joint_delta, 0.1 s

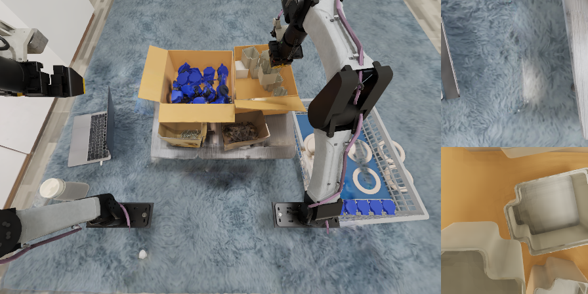R joints 9 134 138 -78 -1 1, 506 -234 152, 28 5 -96, 13 -99 -2, 4. L joints 13 77 97 -82 7 11, 278 352 300, 47 -2 -88, -2 -100 2, 94. Camera -7 -36 618, 38 1 -93, 0 -100 -1

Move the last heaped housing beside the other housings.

R473534552502526543497
